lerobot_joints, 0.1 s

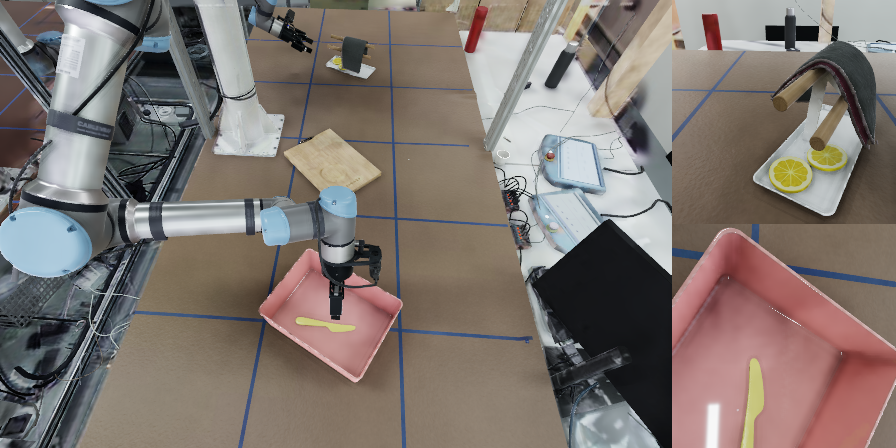R joints 73 -104 107 -84 113 18, 412 -806 169, 1 -34 -94, 2 -94 34, 87. L joints 38 -54 -123 -52 -28 -184, 198 587 82, 88 4 -48, 4 -100 0, 87. Camera 434 -1137 996, -4 57 -82, 100 7 0
{"right_j1.pos": 72.6, "right_j2.pos": -104.4, "right_j3.pos": 106.9, "right_j4.pos": -84.0, "right_j5.pos": 113.1, "right_j6.pos": 18.4, "right_grip.pos": 99, "left_j1.pos": 37.8, "left_j2.pos": -54.3, "left_j3.pos": -123.0, "left_j4.pos": -52.0, "left_j5.pos": -28.5, "left_j6.pos": -183.9, "left_grip.pos": 99}

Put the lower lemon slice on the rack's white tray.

{"done": true}
